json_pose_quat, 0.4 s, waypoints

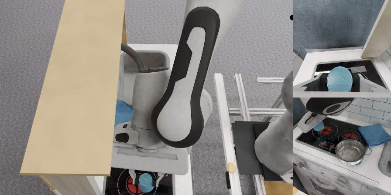R 384 110 73, 5 65 -76, 99 -11 -2, 35. Camera 379 326 783, 1 -55 -84, -100 -2 0
{"arm": {"position": [0.384, 0.110, 0.073], "rotation": [0.239, -0.701, -0.624, -0.249], "gripper": 0.035}}

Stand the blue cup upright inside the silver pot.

{"arm": {"position": [0.369, 0.097, 0.091], "rotation": [0.118, -0.753, -0.646, -0.048], "gripper": 0.033}}
